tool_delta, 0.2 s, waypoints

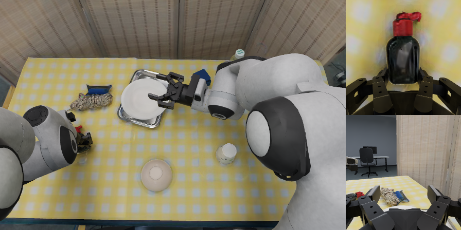R -68 733 438, -95 0 31, 31 1 95, 80. L -363 877 237, 0 100 0, 92 0 40, 47. Camera 898, 0 92 40, 100 0 0

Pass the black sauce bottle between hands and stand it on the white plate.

R500500500500500500501 L500500500500500500460
